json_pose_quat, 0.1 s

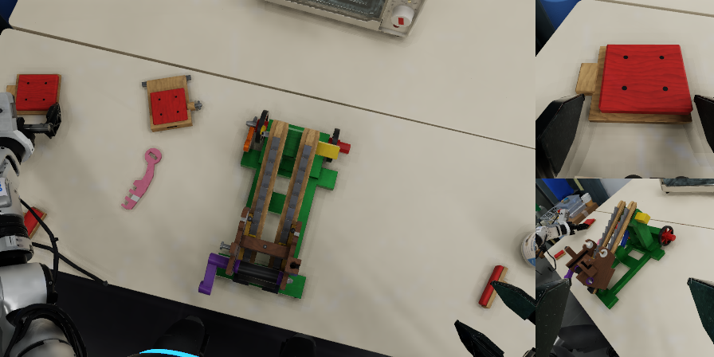R 206 -273 219, 53 81 -25, 67 -58 -46, 81. L 380 420 18, 84 20 -50, 24 -97 0, 81. Camera 143 -40 808, 25 6 -97, 23 -97 0
{"right": {"position": [0.206, -0.273, 0.219], "rotation": [0.414, -0.766, -0.194, -0.452], "gripper": 0.081}, "left": {"position": [0.380, 0.420, 0.018], "rotation": [0.058, -0.860, -0.105, -0.496], "gripper": 0.081}}

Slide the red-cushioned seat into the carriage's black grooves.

{"right": {"rotation": [0.415, -0.765, -0.193, -0.452], "gripper": 0.082}, "left": {"position": [0.381, 0.417, 0.017], "rotation": [0.057, -0.861, -0.102, -0.495], "gripper": 0.082}}
